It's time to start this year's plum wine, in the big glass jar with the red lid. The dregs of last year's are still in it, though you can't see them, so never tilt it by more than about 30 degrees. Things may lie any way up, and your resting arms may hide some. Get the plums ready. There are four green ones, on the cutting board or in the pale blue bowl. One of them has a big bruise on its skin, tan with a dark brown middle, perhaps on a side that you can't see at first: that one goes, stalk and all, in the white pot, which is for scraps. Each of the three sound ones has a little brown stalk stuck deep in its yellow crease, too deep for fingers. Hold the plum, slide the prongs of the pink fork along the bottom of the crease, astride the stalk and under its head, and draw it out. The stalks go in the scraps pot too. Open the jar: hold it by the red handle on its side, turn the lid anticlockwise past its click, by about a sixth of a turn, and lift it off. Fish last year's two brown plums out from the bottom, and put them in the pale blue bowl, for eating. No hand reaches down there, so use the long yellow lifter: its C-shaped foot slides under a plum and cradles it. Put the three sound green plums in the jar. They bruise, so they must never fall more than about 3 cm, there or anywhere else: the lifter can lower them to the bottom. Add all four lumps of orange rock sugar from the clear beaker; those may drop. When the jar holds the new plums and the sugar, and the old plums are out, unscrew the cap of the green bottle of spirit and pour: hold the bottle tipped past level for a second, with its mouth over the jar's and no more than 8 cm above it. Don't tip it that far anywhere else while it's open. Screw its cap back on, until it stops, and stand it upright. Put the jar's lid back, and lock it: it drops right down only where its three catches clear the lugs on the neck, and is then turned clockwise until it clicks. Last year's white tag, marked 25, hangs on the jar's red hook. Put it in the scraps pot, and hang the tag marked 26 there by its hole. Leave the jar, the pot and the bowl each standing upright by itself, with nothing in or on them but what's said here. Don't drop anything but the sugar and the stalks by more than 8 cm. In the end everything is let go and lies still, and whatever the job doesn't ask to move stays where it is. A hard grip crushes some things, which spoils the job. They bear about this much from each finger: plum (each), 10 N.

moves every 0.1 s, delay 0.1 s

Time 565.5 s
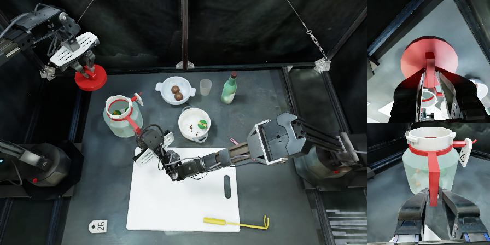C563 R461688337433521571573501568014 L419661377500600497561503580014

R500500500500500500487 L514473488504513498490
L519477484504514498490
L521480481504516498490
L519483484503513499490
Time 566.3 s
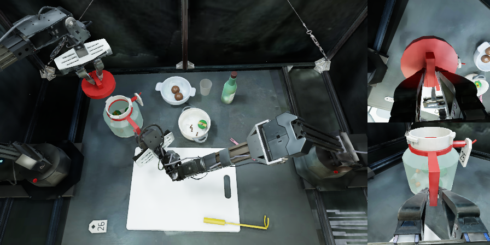C563 R461688337433521571573501568014 L432653363500600498584501554014

L522505480502513499490
L522506480502514499490
L518508484502512499490
L514509489502508499490
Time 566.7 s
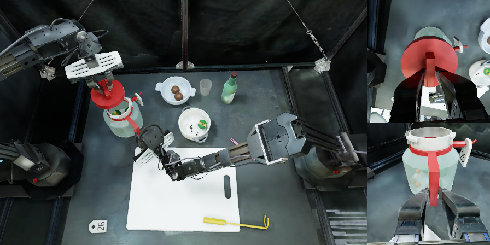C563 R461688337433521571573501568014 L440655356500600498592501540014

L511509493502506499490
L510507495502505499490
L507505498501503499490
L505505500
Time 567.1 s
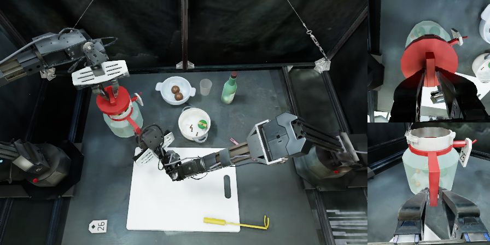C563 R461688337433521571573501568014 L444659353500600499594500533014

L503506501
L503507502
L503507502
L503508502501501500490
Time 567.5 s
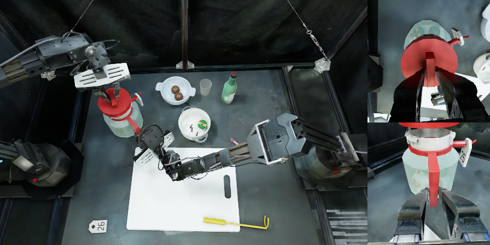C563 R461688337433521571573501568014 L444661353501600498595500533014

L503506502
L502503502
L502500502
L502499502
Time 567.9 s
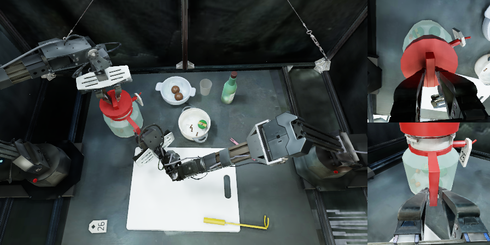C563 R461688337433521571573501568014 L444663352500600498595500532014

L502499502
L502499502
L501499502
L502499501
L501499501
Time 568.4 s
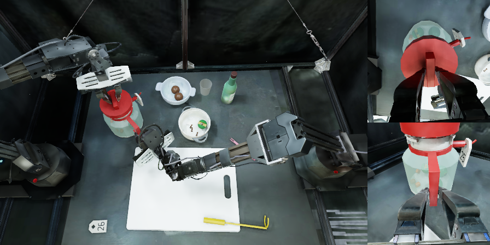C563 R461688337433521571573501568014 L445663353501600499595500532014

L501498501
L501498501
L501498501
hold
hold
L501499501
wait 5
L500503500
L500506500
L500509500
L499512499
L497512498
L497512498
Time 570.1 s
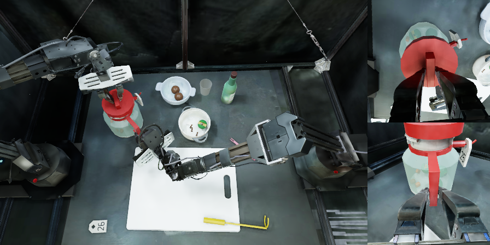C563 R461688337433521571573501568014 L446664354502600500595498532014

L496513497
L496516497
L496515497
L496513497
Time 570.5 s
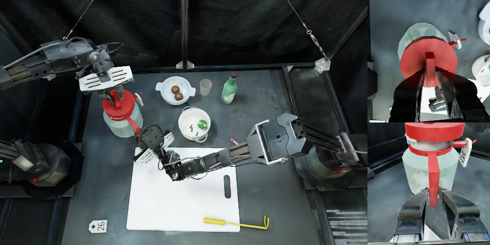C563 R461688337433521571573501568014 L446665354503600501595497531014

L495513497498500503490
L495513497498500503490
L495513497498500503490
L495513497498500503490
L495513497498500503490
L495513497498500503490
L495513497498500503490
L495513497498500503490
L495513497498500503490
L495513497498500503490
L495513497498500503490
L495513497498500503490
L495508497498500503490
L495504497498500503490
L495500496498500503490
L495496496498500503490
L497496498
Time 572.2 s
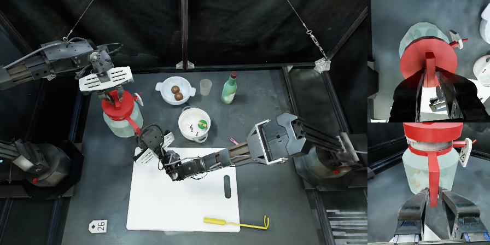C563 R461688337433521571573501568014 L445665353501600500595499531014

L499497499
hold
hold
hold
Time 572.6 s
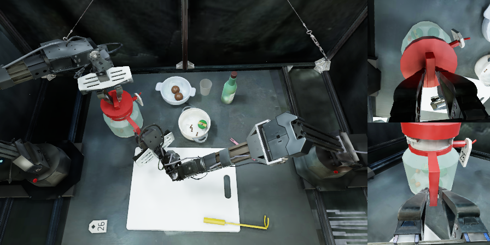C563 R461688337433521571573501568014 L445664353500600499595500531014

L500501500
L500502500
L500503500
L499505500
L499506500
L499507499
L498506498
L497506498
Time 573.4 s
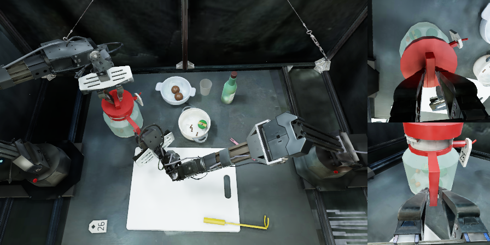C563 R461688337433521571573501568014 L446665353502600500595498531014

L497505498
L497505498
L497505498
L497504498
L498503499
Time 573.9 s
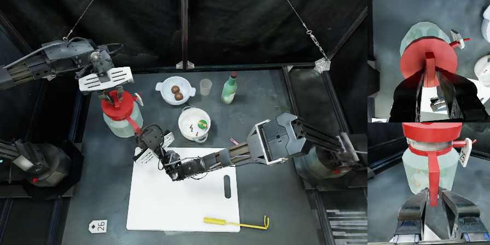C563 R461688337433521571573501568014 L445665353501600500595499531014

hold
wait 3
L500502500
L500504500
L500506500
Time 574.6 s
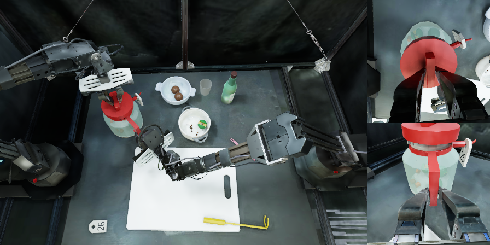C563 R461688337433521571573501568014 L445666353500600499595500531014

L500506500
L500506500
L500506500
L500504500
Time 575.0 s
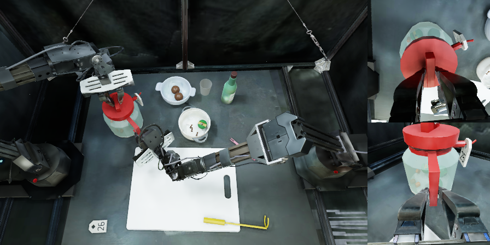C563 R461688337433521571573501568014 L445668353501600499595500531014

L500504500
L499504500
L499504500
L499504500
L500504500
L500504500
L500504500
L499504500
L499504500
L500503500
L500503500
L500503500
L500503500500514500490
L500503500500528500490
L500503500500536501490
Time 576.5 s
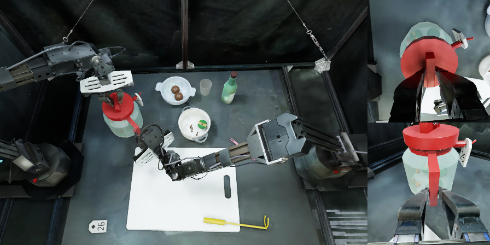C563 R461688337433521571573501568014 L445668353501600499598499521014

L500503501500538501490
L500503501500538501490
L500503500500538501490
L500503500500538501490
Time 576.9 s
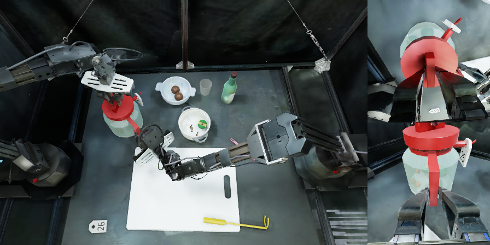C563 R461688337433521571573501568014 L446668353501600499596499474014

L501503500500538501490
L501503501500538501490
L500503500500538501490
L500503500500524501490
